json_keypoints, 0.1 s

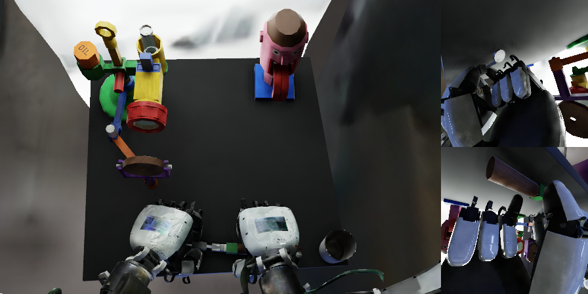R 284 -49 25, 6 70 -71, -100 10 2, 39, tips 42 98 62, 44 35 68, 24 70 -1, 38 69 -17, 50 68 -32. L 293 32 15, -5 -70 -72, 99 -10 2, 11, tips 23 -86 73, 22 -46 75, 20 -72 15, 37 -71 4, 53 -69 -8. Camera 150 -3 854, 37 -2 -93, -3 -100 0
{"right": {"points": [277.6, -133.0, 109.5, 313.5, -51.4, 24.0, 255.1, -45.8, 25.0], "thumb": [41.5, 98.4, 62.3], "index": [44.0, 34.6, 68.3], "middle": [23.6, 69.5, -0.9], "ring": [38.0, 69.5, -16.5], "little": [49.8, 67.9, -31.9]}, "left": {"points": [299.6, 115.6, 101.0, 308.6, 30.6, 15.4, 277.7, 33.6, 14.7], "thumb": [22.7, -85.9, 73.3], "index": [22.1, -46.2, 74.5], "middle": [20.2, -72.3, 15.2], "ring": [37.0, -70.7, 3.6], "little": [53.2, -68.6, -7.9]}}

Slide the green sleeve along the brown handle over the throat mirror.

{"right": {"points": [276.9, -131.0, 108.3, 311.9, -49.0, 23.0, 254.7, -43.7, 24.0], "thumb": [41.6, 98.1, 62.3], "index": [44.0, 35.0, 68.2], "middle": [23.7, 69.5, -0.9]}, "left": {"points": [299.6, 115.6, 101.0, 303.1, 31.0, 15.4, 283.3, 33.0, 14.9], "thumb": [22.7, -86.0, 73.3], "index": [22.1, -46.1, 74.5]}}
